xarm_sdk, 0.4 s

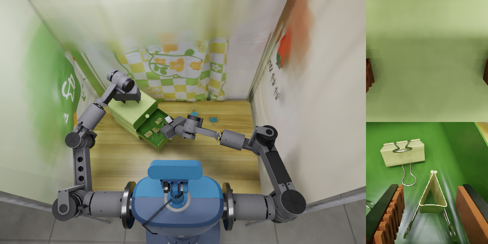R 471 83 127, 58 42 -70, 61 -79 4, 32. L 547 279 236, 21 0 -98, 1 -100 1, 68. Camera -116 -37 1232, 47 3 -88, 2 -100 -2
right.set_servo_cartesian([471.2, 83.5, 127.1, 176.7, -45.8, 40.3])
right.set_gripper_position(398)
left.set_servo_cartesian([547.2, 279.3, 235.5, 179.6, -12.1, 0.5])
left.set_gripper_position(850)

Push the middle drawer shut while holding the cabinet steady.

right.set_servo_cartesian([411.4, 57.8, 175.0, 178.4, -44.7, 41.6])
right.set_gripper_position(385)
left.set_servo_cartesian([547.1, 279.3, 235.5, 179.6, -12.1, 0.5])
